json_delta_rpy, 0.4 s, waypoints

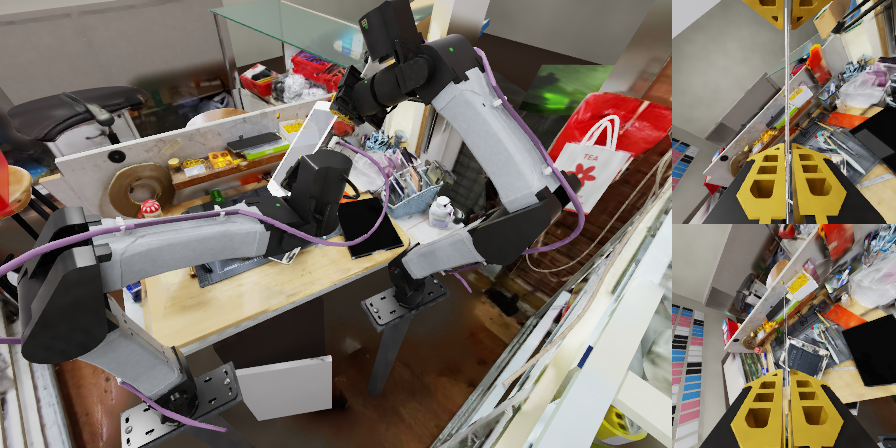R 248 -196 390, 79 20 -59, -30 -71 -64, 2. L 215 -110 310, 95 -29 -13, -30 -71 -64, 3. Camera -266 75 682, 61 -32 -73, -45 -89 1

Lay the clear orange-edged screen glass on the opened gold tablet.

{"right": {"position": {"x": -0.7, "y": 1.4, "z": -1.6}, "rotation": {"roll": 0.8, "pitch": 0.8, "yaw": 0.1}, "grip": 0.43}, "left": {"position": {"x": 2.9, "y": 2.0, "z": -5.4}, "rotation": {"roll": 1.7, "pitch": 0.1, "yaw": 0.5}, "grip": 0.00}}
